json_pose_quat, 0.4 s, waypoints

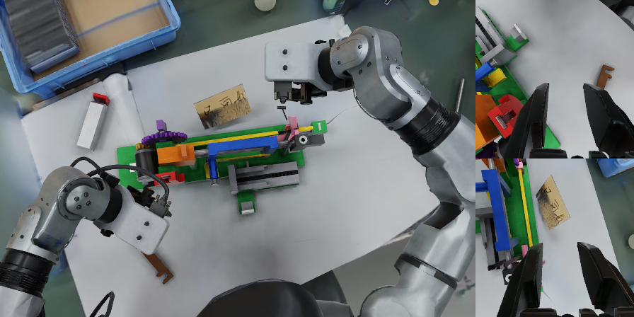R 354 -126 192, 25 49 -84, 94 -31 9, 31. L 208 114 140, -36 -41 -84, -68 73 -7, 32. Camera 155 4 824, 17 -5 -98, -30 -95 0
{"right": {"position": [0.354, -0.126, 0.192], "rotation": [0.130, -0.769, -0.571, -0.256], "gripper": 0.031}, "left": {"position": [0.208, 0.114, 0.140], "rotation": [0.252, 0.341, -0.895, 0.136], "gripper": 0.032}}

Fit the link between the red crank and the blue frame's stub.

{"right": {"rotation": [0.129, -0.770, -0.570, -0.255], "gripper": 0.032}, "left": {"position": [0.188, 0.158, 0.069], "rotation": [0.193, 0.211, -0.957, 0.041]}}
